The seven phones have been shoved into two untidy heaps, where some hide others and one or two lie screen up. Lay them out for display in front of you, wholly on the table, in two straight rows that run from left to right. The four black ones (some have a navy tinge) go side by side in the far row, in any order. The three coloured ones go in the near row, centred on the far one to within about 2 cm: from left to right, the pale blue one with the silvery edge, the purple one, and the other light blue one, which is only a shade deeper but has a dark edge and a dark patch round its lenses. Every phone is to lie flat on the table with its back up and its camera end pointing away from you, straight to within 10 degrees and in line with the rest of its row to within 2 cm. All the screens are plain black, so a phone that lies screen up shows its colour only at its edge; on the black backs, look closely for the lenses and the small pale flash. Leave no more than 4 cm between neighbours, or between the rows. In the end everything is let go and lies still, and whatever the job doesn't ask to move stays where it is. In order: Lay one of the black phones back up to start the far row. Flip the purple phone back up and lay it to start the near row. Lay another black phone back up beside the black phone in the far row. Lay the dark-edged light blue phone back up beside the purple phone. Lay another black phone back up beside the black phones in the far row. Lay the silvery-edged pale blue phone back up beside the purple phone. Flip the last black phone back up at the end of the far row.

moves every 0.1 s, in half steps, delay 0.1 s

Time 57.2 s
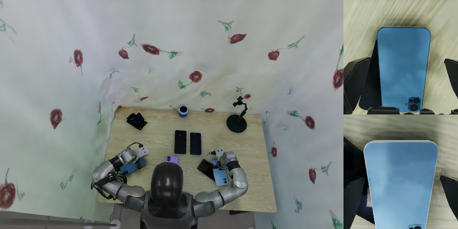C561 R577804327500600508599499511082e581735291 L460796331516599506547498412081e429734298

L487512502
L490508505
L490504505
L492502505
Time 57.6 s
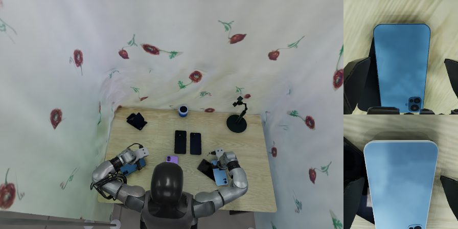C561 R577804327500600508599499511082e581735291 L459797331516599505546497411081e429735298

L492500505
L492500505
L491500504
L492500505
L495500504
L496498502
